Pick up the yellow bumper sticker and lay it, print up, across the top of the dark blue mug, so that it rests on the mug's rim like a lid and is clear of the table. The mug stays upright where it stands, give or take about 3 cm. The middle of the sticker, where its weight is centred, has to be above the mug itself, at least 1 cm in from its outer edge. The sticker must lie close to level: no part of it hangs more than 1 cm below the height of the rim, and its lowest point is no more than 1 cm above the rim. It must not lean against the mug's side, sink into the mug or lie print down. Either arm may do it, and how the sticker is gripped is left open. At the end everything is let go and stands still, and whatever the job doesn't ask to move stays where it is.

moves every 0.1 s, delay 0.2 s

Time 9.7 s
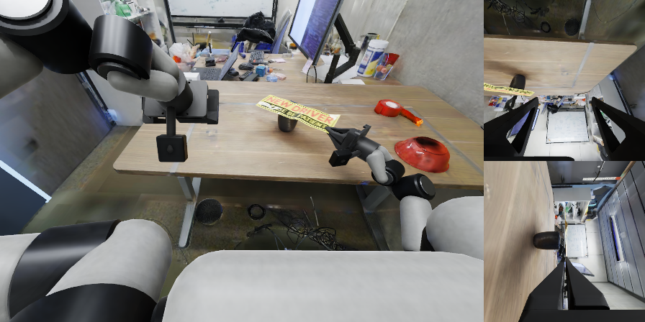C547 R566584368440501580501400502001e582604251 L472559338499583556400498501089e407535258

R502499540501500500499
R498504520
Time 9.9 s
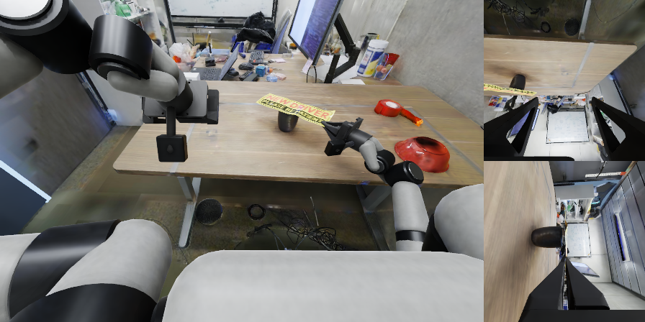C547 R568586380440503580501400505001e584601260 L472559338499583556400498501089e407535258

R499511508
R498510501
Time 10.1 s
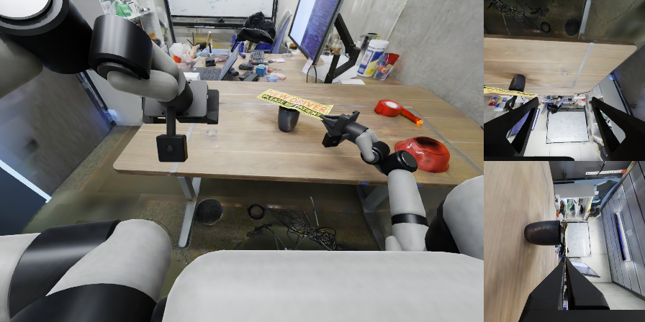C547 R569586387440503580501400505001e584598267 L472559338499583556400498501089e407535258

R497508500
R497503499
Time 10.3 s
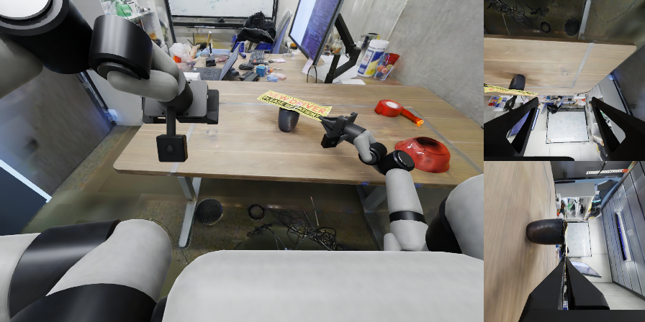C547 R569589388440503580501400505001e584597268 L472559338499583556400498501089e407535258

R497502499
R497501500
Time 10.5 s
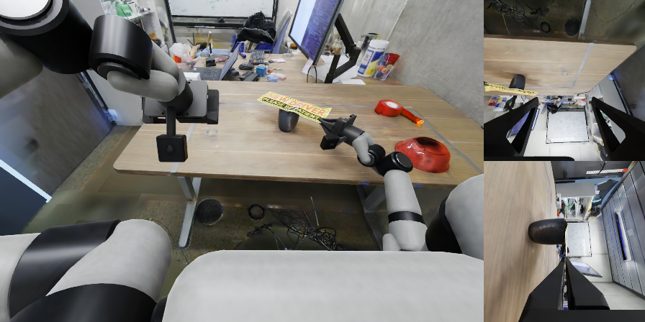C547 R569590388440503580501400504001e584598269 L472559338499583556400498501089e407535258

R497500500
R498501500
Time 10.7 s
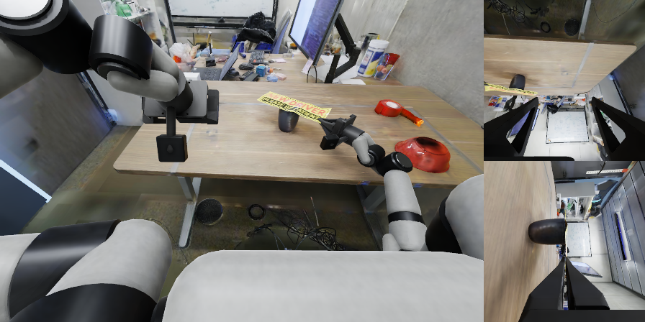C547 R569590388440503580501400504001e584598269 L472559338499583556400498501089e407535258

hold
hold
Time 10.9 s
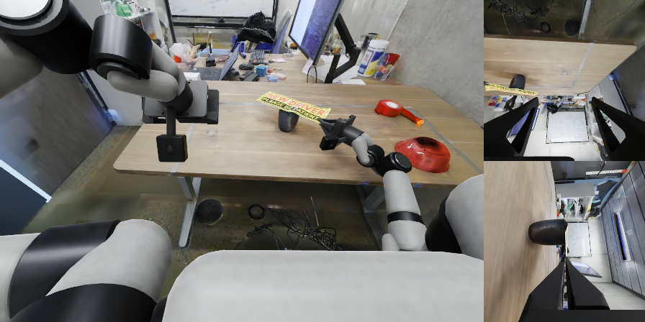C547 R569591388440502580501400504001e584598269 L472559338499583556400498501089e407535258

hold
hold
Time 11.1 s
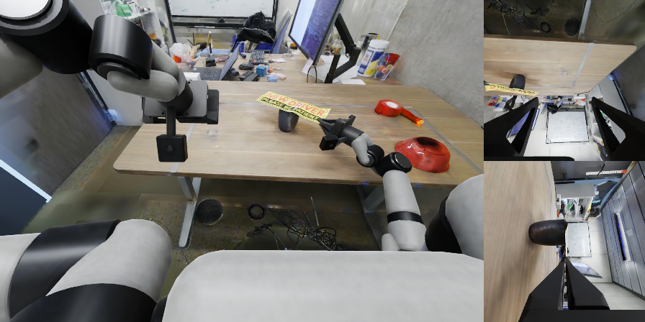C547 R569591388440502580501400504001e583598269 L472559338499583556400498501089e407535258

R500500500500500500540
R500501500500500500540
R501500499500500500538
R501499499500500500518
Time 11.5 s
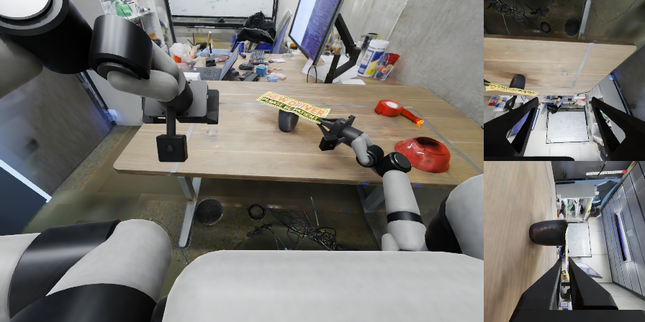C547 R568591388440503580501400504021e583598269 L472559338499583556400498501089e407535258

R503499493500500500506
R506500488
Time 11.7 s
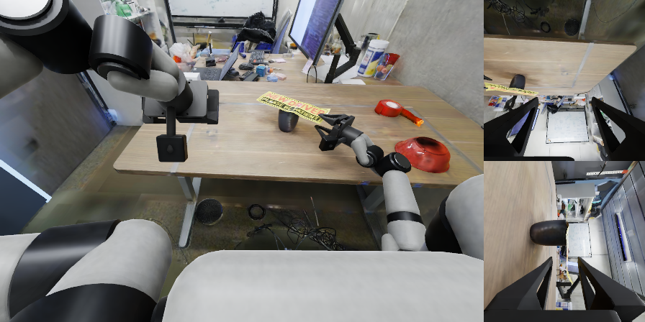C547 R568591388440503580501400504045e583598269 L472559338499583556400498501089e407535258

R509502478
R512504471
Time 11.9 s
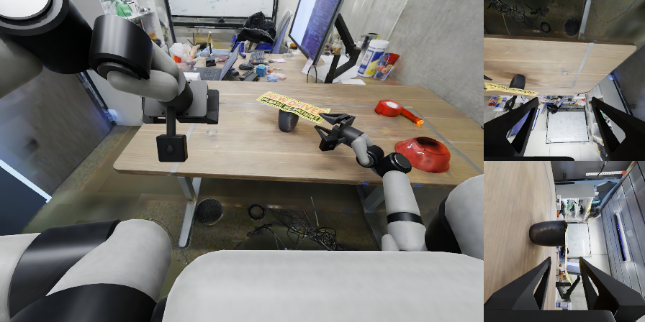C547 R568591387440502580501400503048e583598267 L472559338499583556400498501089e407535258

R513496467
R513488466
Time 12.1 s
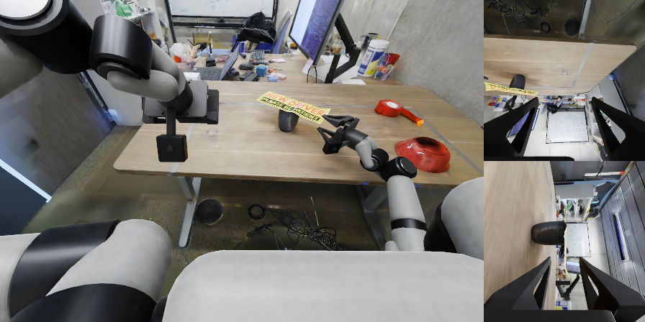C547 R570590382440501580502400503048e584600263 L472559338499583556400498501089e407535258

R510482473
R507483480
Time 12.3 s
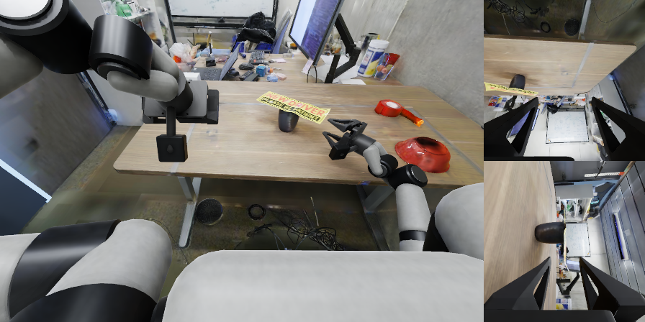C547 R573589375440502580502400504048e585601258 L472559338499583556400498501089e407535258

R504492490
R503499497
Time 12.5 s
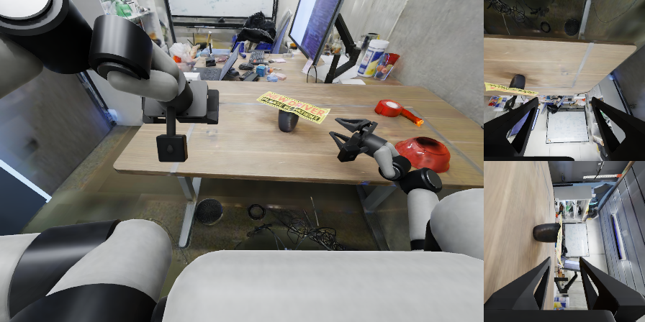C547 R574584370439501579502400503048e586601253 L472559338499583556400498501089e407535258

R501502500
R501502500
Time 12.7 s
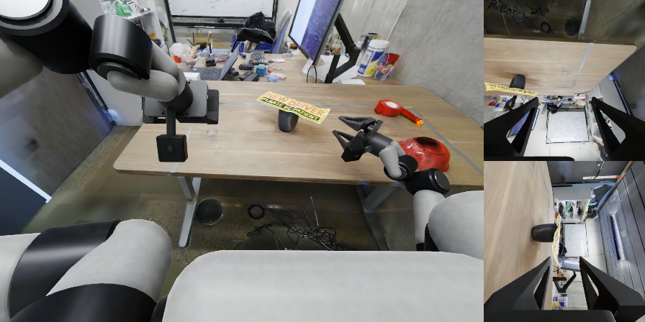C547 R575582368439501579501400503048e587601252 L472559338499583556400498501089e407535258

R501502500
R501502500
hold
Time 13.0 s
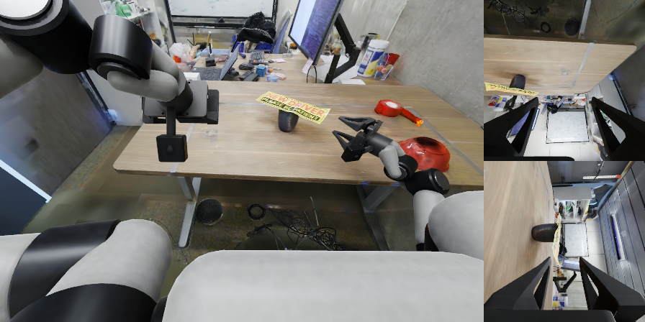C547 R575582368439502580501400503048e587601252 L472559338499583556400498501089e407535258

hold
hold
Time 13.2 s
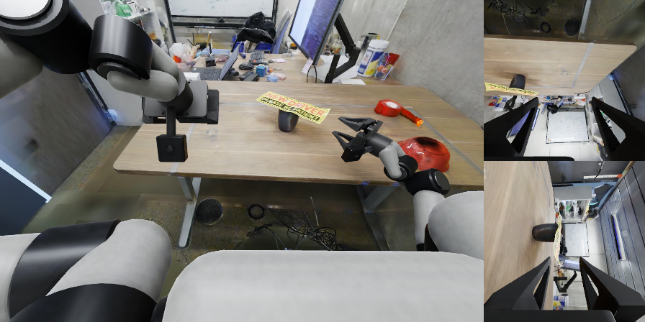C547 R575583368440502580501400504048e587601251 L472559338499583556400498501089e407535258

hold
hold
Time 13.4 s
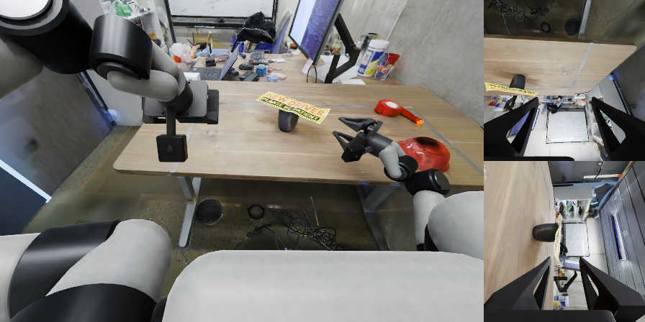C547 R575583368440502580501400504048e587601251 L472559338499583556400498501089e407535258

hold
hold
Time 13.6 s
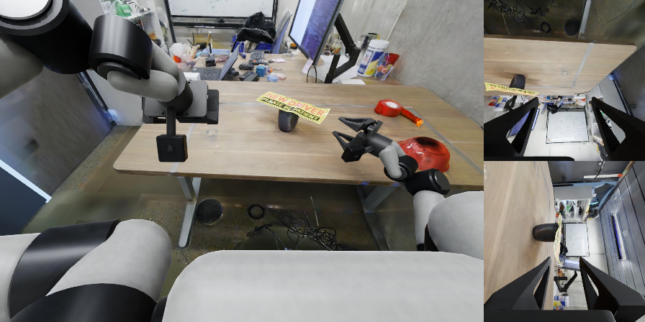C547 R575583368440502580501400504048e587601251 L472559338499583556400498501089e407535258

hold
hold
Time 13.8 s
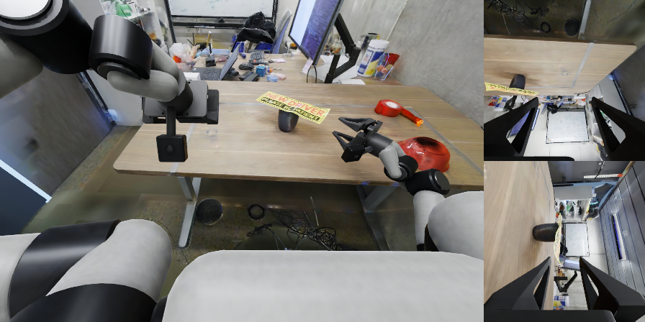C547 R575583368440502580501400504048e587601251 L472559338499583556400498501089e407535258

hold
hold
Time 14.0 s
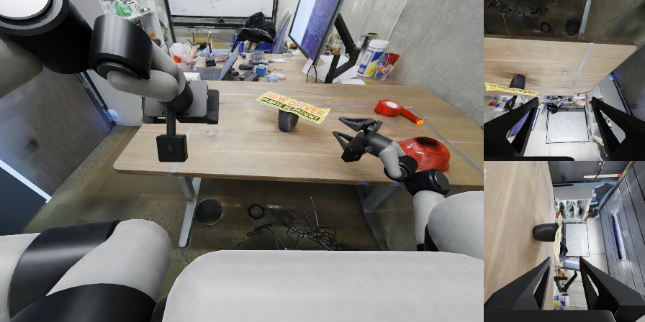C547 R575583368440502580501400504048e587601251 L472559338499583556400498501089e407535258

hold
hold
